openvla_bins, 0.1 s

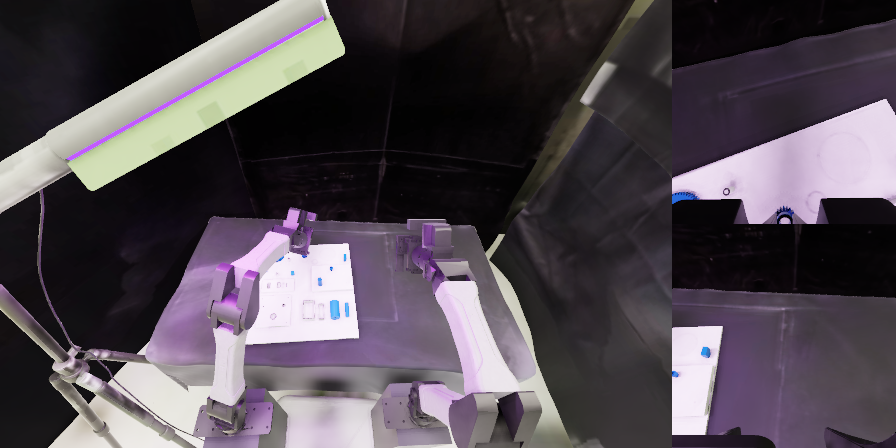R 224 117 786, -2 -11 99, 100 0 2, 74. L -122 107 1002, 16 11 98, 96 22 -18, 12. Camera 882, 1 -68 -74

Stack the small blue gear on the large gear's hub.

128 128 128 128 128 128 254 117 127 129 127 125 125 22
